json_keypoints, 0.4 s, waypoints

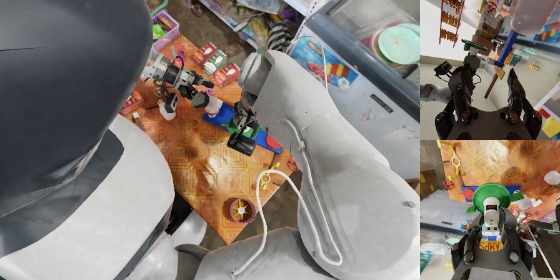R 382 -85 284, 0 1 -100, -33 94 1, 33. L 371 63 272, 37 -87 -33, 79 48 -39, 73. Camera 128 -177 925, 20 19 -96, 71 -71 1
{"right": {"points": [382.4, -85.9, 403.8, 390.9, -109.9, 283.7, 373.7, -60.2, 284.0]}, "left": {"points": [326.1, 167.4, 311.4, 407.2, 85.7, 254.0, 334.3, 40.8, 289.9]}}

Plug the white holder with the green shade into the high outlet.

{"right": {"points": [387.6, -82.2, 401.8, 390.9, -90.8, 281.8, 384.0, -72.0, 281.9]}, "left": {"points": [326.4, 167.6, 311.3, 407.9, 86.1, 253.6, 333.9, 40.7, 290.1]}}
